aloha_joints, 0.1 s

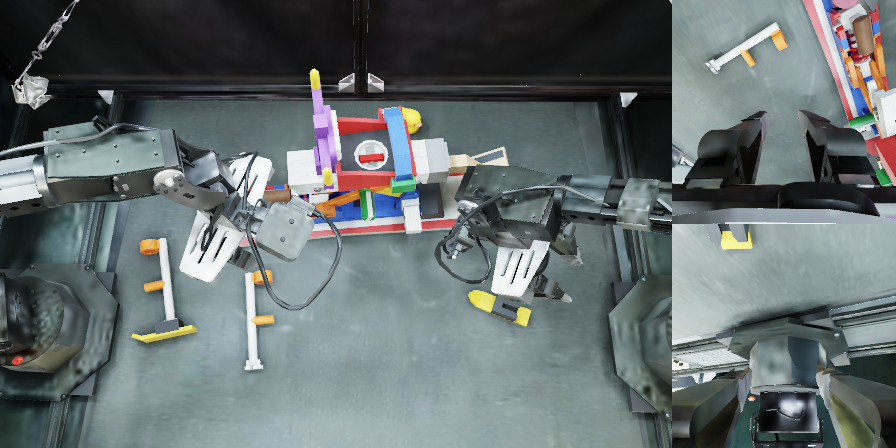R joints -23 9 24 1 101 1, 71 -280 117, -27 -66 -70, 92 -39 1, 44. L joints 18 -8 18 -9 67 42, 84 124 188, -8 -25 -96, 93 -37 2, 27. Camera -127 -7 849, 35 5 -94, 3 -100 -4
[0.315, -0.140, 0.320, -0.165, 1.170, 0.740, 0.44, -0.394, 0.155, 0.421, 0.020, 1.765, 0.015, 0.73]

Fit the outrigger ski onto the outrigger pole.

[0.366, -0.156, 0.406, -0.243, 1.187, 0.986, 0.46, -0.394, 0.155, 0.421, 0.020, 1.765, 0.015, 0.73]
